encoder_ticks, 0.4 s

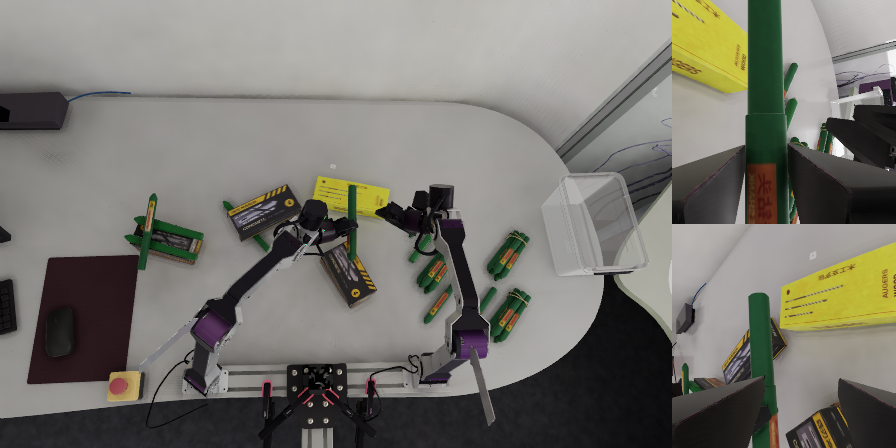R joints 0 99 76 -36 -39 29, 409 -180 193, 39 63 -67, -12 -68 -72, 47. L joints -38 114 83 -8 23 -56, 388 -95 165, 34 -74 -58, -3 -62 78, 24. Camera -7 14 1301, 33 -6 -94, -2 -100 5
2048,3170,2913,1642,1603,2380,47,1618,3345,2991,1959,2309,1414,24

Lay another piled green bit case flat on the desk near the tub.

2060,3203,2958,1647,1550,2386,46,1618,3341,2993,1966,2310,1411,0
